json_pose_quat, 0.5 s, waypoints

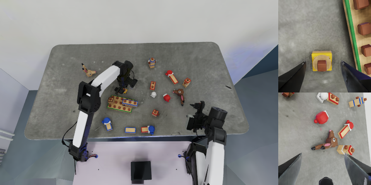R 213 -284 153, 70 28 -66, 71 -15 69, 65. L 415 91 26, -1 0 -100, -88 47 1, 53. Camera -90 -9 918, 48 0 -88, 0 -100 0
{"right": {"position": [0.213, -0.284, 0.153], "rotation": [0.157, 0.654, 0.634, 0.382], "gripper": 0.065}, "left": {"position": [0.415, 0.091, 0.026], "rotation": [0.004, 0.512, -0.859, -0.003], "gripper": 0.053}}

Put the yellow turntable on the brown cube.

{"left": {"position": [0.417, 0.090, 0.020], "rotation": [0.002, 0.516, -0.857, 0.000], "gripper": 0.000}}
